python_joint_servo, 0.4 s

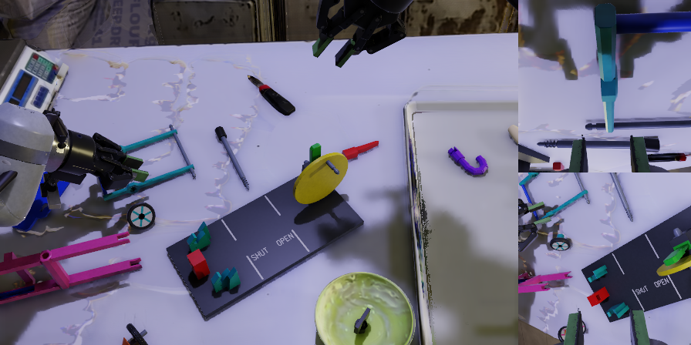R joints 14 16 4 -96 36 118 0, 620 10 345, 1 56 -83, 6 -83 -56, 34. L joints 49 37 -32 -116 -44 145 -59, 618 387 59, 32 -58 -75, 87 49 -1, 31. Camera -8 13 846, 62 13 -78, 9 -99 -9
right.servo_j([0.240, 0.280, 0.068, -1.670, 0.621, 2.060, -0.005])
right.gripper.move(0.034)
left.servo_j([0.850, 0.653, -0.566, -2.018, -0.760, 2.538, -1.026])
left.gripper.move(0.031)

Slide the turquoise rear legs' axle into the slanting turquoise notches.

left.servo_j([0.797, 0.734, -0.569, -1.983, -0.768, 2.607, -1.021])
